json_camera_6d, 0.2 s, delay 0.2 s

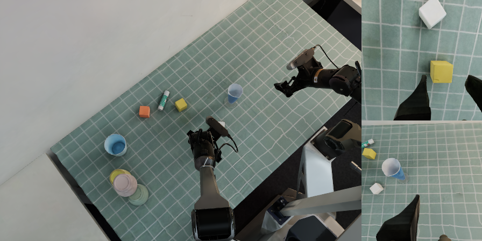R 363 -147 1052, -37 -16 92, 76 -62 20, 100. L 90 99 1119, 14 19 97, 72 65 -23, 63. Camera 1161, 0 -29 -96
{"right": {"position": [0.363, -0.147, 1.052], "rotation": [-0.542, -0.766, -0.346, 0.757, -0.624, 0.195], "gripper": 0.100}, "left": {"position": [0.090, 0.099, 1.119], "rotation": [0.677, -0.735, 0.040, 0.722, 0.652, -0.232], "gripper": 0.063}}

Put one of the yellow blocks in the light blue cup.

{"right": {"position": [0.363, -0.147, 1.052], "rotation": [-0.542, -0.766, -0.345, 0.757, -0.623, 0.195], "gripper": 0.100}, "left": {"position": [0.093, 0.104, 1.148], "rotation": [0.686, -0.727, 0.030, 0.714, 0.665, -0.219], "gripper": 0.062}}
